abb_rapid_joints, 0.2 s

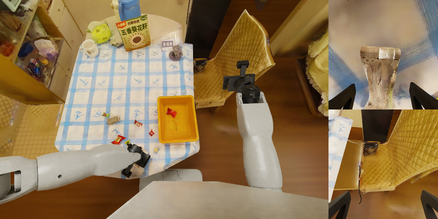R joints 5 -8 -1 98 1 -41 0, 601 -292 239, 79 -10 -61, -1 -99 15, 89. L joints 25 51 -92 -100 -93 -35 41, 233 190 18, 0 0 -100, 48 88 0, 66. Torso joints -111. Base. Head 0 69. Camera 159 58 932, 36 0 -93, 1 -100 0
T_ROB_R: MoveAbsJ [5.3,-7.5,-1.0,98.5,1.0,-41.3,-0.1], vmax, fine, tool0;
T_ROB_R: g_MoveTo 89.3;
T_ROB_L: MoveAbsJ [25.1,51.0,-91.6,-99.7,-93.3,-35.2,41.3], vmax, fine, tool0;
T_ROB_L: g_MoveTo 66.4;
Set_torso [-111.0];
Set_base [0.0,0.0,0.0];
Set_head [0.0,68.6];

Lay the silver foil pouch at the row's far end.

T_ROB_L: MoveAbsJ [25.0,51.0,-91.7,-99.7,-93.3,-35.2,41.3], vmax, fine, tool0;
T_ROB_L: g_MoveTo 67.0;
Set_base [-0.1,0.0,0.0];
